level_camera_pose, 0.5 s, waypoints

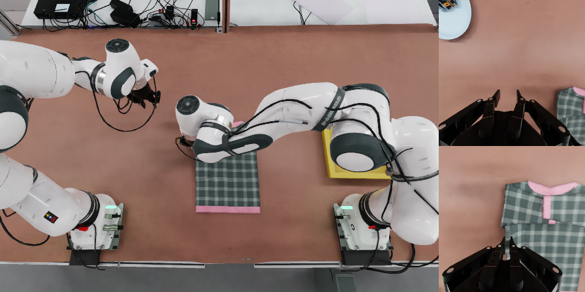R -101 968 361, -2 100 0, 100 2 0, 12. L -311 922 543, 0 100 0, 100 0 1, 44. Camera 1038, -1 93 36, 100 1 0
R475742340498600500600502500012 L422730386500600500600500501044

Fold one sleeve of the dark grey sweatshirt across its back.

R498735339474596500596526500000 L422731386501600500600499501044
